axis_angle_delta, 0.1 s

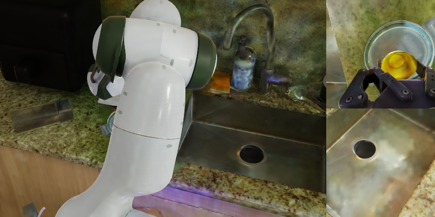R 631 -189 181, 12 -10 -99, 61 79 -1, 71. Camera -399 77 1032, 74 -27 -61, -34 -94 0

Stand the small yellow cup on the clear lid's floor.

position: 0.9 0.1 -0.7; rotation: -0.27 -0.51 0.82 0.4; gripper: 3.1
